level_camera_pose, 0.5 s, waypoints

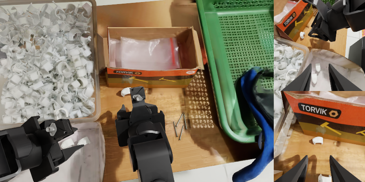R 54 652 163, -13 68 72, 98 -3 21, 41. L -68 574 77, 68 67 31, 41 0 -91, 32. Camera 709, 9 95 30, 100 -9 0
R513663291487568572598497521041 L483643269568567531541500409032

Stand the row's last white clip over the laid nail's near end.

R511667298485570570597496524040 L483643269568567530541500409033
